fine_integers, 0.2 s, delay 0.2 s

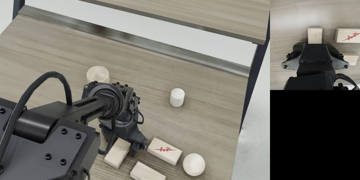R 253 16 17, 0 1 -100, -12 -99 -1, 48. Camera -20 -124 593, 56 23 -80, 38 -92 0
25318,1594,1723,-31294,1960,-23,4833

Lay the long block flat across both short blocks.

25253,1536,1423,-31330,1926,39,4436
